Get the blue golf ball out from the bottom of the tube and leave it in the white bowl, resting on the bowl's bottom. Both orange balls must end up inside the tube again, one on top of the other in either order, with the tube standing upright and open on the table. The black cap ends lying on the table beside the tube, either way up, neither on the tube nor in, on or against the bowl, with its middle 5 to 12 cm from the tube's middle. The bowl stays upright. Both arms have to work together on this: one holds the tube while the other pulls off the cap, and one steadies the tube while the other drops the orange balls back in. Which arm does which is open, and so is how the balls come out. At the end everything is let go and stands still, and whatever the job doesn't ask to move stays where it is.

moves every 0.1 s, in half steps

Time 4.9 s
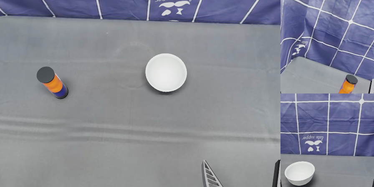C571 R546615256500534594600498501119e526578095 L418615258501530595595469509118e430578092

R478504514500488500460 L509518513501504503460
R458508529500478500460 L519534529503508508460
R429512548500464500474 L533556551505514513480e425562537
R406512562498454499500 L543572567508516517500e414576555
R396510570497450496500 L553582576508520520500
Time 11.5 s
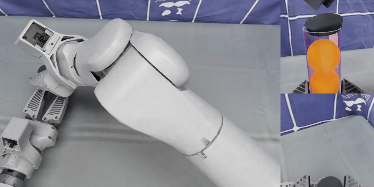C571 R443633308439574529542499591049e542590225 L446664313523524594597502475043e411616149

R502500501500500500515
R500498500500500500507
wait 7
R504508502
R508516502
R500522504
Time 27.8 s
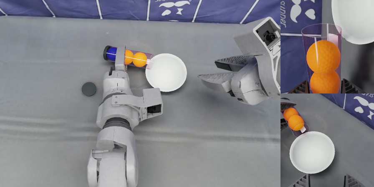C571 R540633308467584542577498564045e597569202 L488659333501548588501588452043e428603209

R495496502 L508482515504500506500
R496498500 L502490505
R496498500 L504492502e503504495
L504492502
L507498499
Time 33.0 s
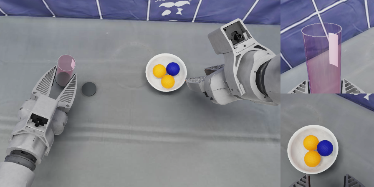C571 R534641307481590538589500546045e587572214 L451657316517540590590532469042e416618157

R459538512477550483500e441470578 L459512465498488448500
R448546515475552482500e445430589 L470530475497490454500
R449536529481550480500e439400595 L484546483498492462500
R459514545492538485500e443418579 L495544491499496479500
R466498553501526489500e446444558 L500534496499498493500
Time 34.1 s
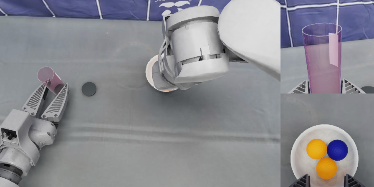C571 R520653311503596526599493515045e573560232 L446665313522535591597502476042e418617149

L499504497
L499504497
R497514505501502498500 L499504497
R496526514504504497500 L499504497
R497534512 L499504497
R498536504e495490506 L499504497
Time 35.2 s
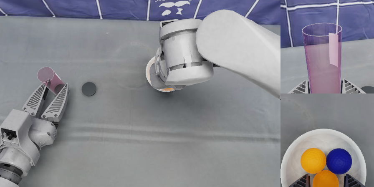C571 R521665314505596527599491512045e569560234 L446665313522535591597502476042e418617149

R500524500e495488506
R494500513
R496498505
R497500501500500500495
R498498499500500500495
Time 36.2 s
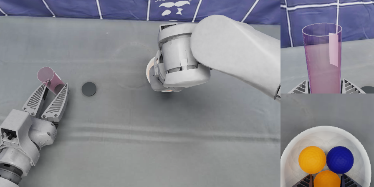C571 R520666315505596527599492512035e568558235 L446665313522535591597502476042e418617149

R499498502502500501495
R498500499502500501506
hold
hold
hold
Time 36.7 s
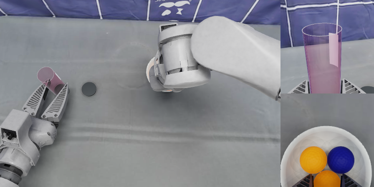C571 R520666315505596528599492512035e569557235 L446665313522535591597502476042e418617149

R498478495
R496456489
R494432493
R495420497
R470414499503488504500e513436506
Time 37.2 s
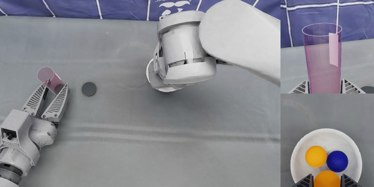C571 R519654312504596528599492513035e572552235 L446665313522535591597502476042e418617149

R445412500506476507500e511430505
R412426503512462512500
R397454498514454513500
R392468489511454514500
R391468488511454514500
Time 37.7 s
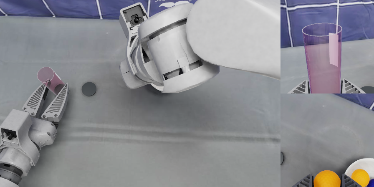C571 R495640313483592536589499546035e572544236 L446665313522535591597502476042e418617149

R389470487512452512500
R388472485512452512500
R389474483509454513500e478520509
R390476481509454513500e475526510
R396492477507454512500
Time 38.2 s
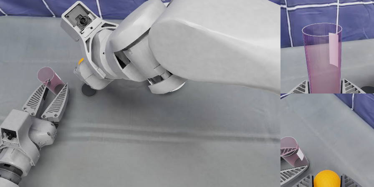C571 R467632311457584534562500579035e567546238 L446665313522535591597502476042e418617149

R392490480507454512500
R400498488507464512500
R411516487505474509500
R433526488504482506500
R445526490503486504500e467534504
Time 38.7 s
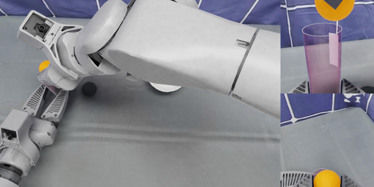C571 R446633310443578526539498592035e559550241 L446665313522535591597502476042e418617149

R471518491499492502500e479526501
R490512489
R500504496
R500502496
R500502496
R500502496
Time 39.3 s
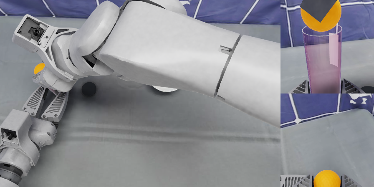C571 R443635309442578524537499593035e557553241 L446665312522535591597502476042e418617149

hold
hold
hold
R501500498500500500516
R500500500500500500516
R502500501500500500510
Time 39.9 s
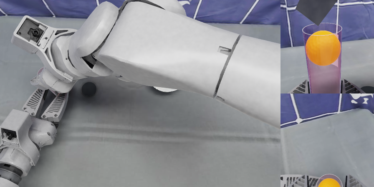C571 R443635308442578524537499593049e557553241 L446665312522535591597502476042e418617149

hold
R526490506502502496500
R551478509501502494500
R590488516502502487495
R620508517501502483495
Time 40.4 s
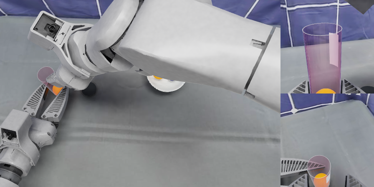C571 R456635309447582524537497593046e563550239 L446665312522535591597502476042e418617149

R635522518502502481500e554494479
R637526519502502481500e551502476
R636536511499502479500
R638540508499502479500
R635530515500502480500
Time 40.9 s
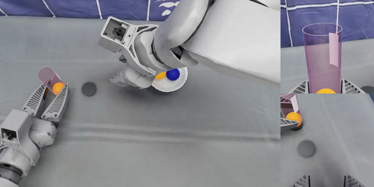C571 R490644312463590525537489592045e574548234 L446665312522535591597502476042e418617149

R635528515502504481500e539506474
R618528518502504486500e532514475
R607542508497502488500
R577538510497500492500
R550524515502500496500
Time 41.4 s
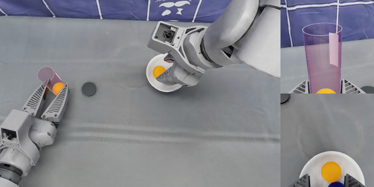C571 R516651317475593526536484592045e581550230 L446665312522535591597502476042e418617149

R524514509
R508508502
R501502498
hold
hold
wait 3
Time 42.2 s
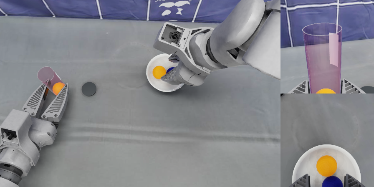C571 R518653317475593526536484592045e581550229 L446665312522535591597502476042e418617149

hold
R497516505494500504500
R495530511488500506500
R491536509490500502500
R488534507
R487534505
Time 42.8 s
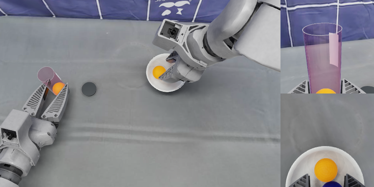C571 R517659319473594521537490592045e576554232 L446665312522535591597502476042e418617149

R488534503
R489530504
R490528506
R490524506
R491520505
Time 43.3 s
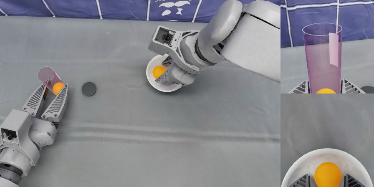C571 R515666320473594520536490593045e572557233 L446665312522535591597502476042e418617149

R494510504
R496504503
R498500504501500503495
R498498504501500503495
R501498503500500500492
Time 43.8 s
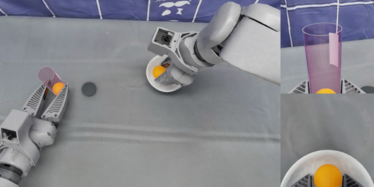C571 R515667320472594521536490593038e572558233 L446665312522535591597502476042e418617149

R499498502500500500492
R498500499500500500492
R500500500500500500492
R500500500500500500495
R500500500500500500506
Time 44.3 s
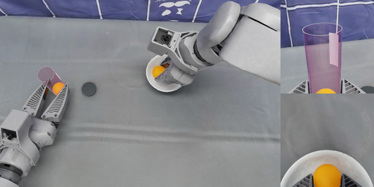C571 R514667321472594521536490593036e572558233 L446665312522535591597502476042e418617149

hold
hold
R498476499
R496454500
R496430505
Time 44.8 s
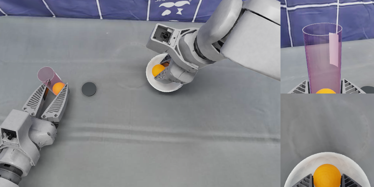C571 R514662320473594520536490593036e573555233 L446665312522535591597502476042e418617149

R496420503
R472412498500502504500
R449406496500502509500
R415428488503500512500
R391452484506500516500e489518504
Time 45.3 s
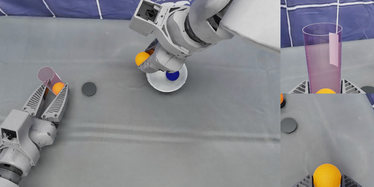C571 R499641319465591523537491592036e573549235 L446665312522535591597502476042e418617149

R380468474502498519500e480534506
R386490461499498517500
R378486464499498517500
R374480467500498518500
R378484469501498516500
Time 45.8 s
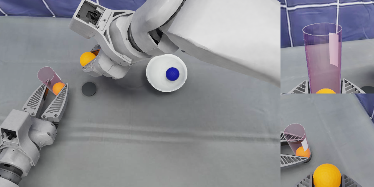C571 R468633313450583524538495592036e567555237 L446665312522535591597502476042e418617149

R382488469499498515500e455546505
R398504472498498513500e454552503
R419534470498500508500
R441536481
R449528482500498504500
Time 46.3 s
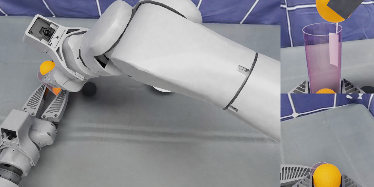C571 R447636309444579525538498593036e557564237 L446665312522535591597502476042e418617149

R469514490
R488506497
R499504502
hold
hold
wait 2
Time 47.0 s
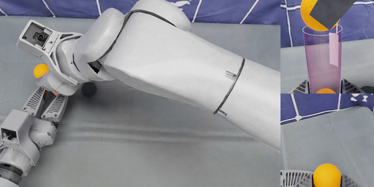C571 R445637308442578525537498593036e556566237 L446665312522535591597502476042e418617149

hold
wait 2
R500500500500500500515
R500498500500500500515
R500500500500500500510
R500500500
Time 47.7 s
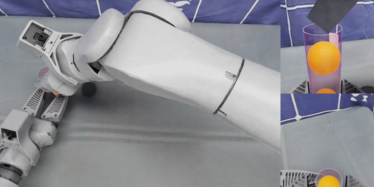C571 R445637308442578525537498593049e557565237 L446665312522535591597502476042e418617149

R517476501
R536456504
R568430506497502501525 L498502499500500500532
R590418505497502501525 L499502497500500500532
R583432506500502500513 L500500500500500500519
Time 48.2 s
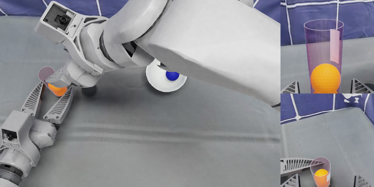C571 R458625308442578524537499593072e566560236 L446666312522535591597501476071e418617148

R562448505
R531472499 L494486480
R511486501e504502497 L491478458
R502492496e497506501 L490476433500496500506e495484431
R501504494 L489472420500492500506e502476417
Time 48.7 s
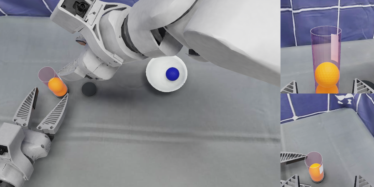C571 R464620309442578525538499592073e571557234 L444661303520535592598502478076e418615140

R500500496 L494478429498492499500
R500498496 L495486445498492499500
L498492471
L501498489
hold
